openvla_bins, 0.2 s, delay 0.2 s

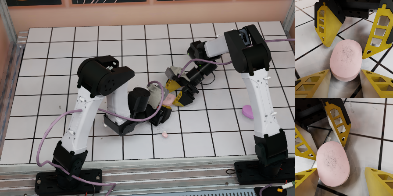R 90 -5 1502, -73 65 20, -35 -62 70, 64. L 54 27 1479, 60 -22 77, 74 50 -44, 36. Camera 1124, 0 -67 -74

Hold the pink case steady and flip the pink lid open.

126 123 126 128 128 128 177 127 127 129 128 128 128 78
